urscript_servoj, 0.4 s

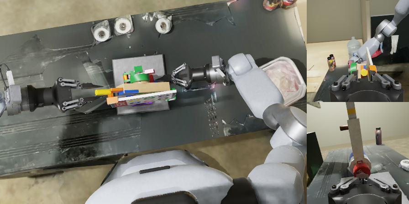R joints -37 61 -22 41 37 31 -71, 413 -69 126, 10 96 -26, 99 -13 -11, 0. L joints 14 -13 44 -104 -55 -17 54, 343 108 436, -2 -95 -31, -100 3 -4, 25. Camera 118 1 1500, 16 -3 -99, -18 -98 0
servoj([-0.6377, 1.0732, -0.3788, 0.7123, 0.6420, 0.5385, -1.2326]) # right
rq_move(255) # right
servoj([0.2525, -0.2195, 0.7692, -1.8138, -0.9628, -0.2979, 0.9432]) # left
rq_move(183) # left

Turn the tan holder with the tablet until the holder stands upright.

servoj([-0.6404, 1.0706, -0.3788, 0.7150, 0.6406, 0.5360, -1.2299]) # right
servoj([0.2589, -0.2235, 0.7733, -1.8155, -0.9606, -0.3079, 0.9334]) # left
rq_move(255) # left
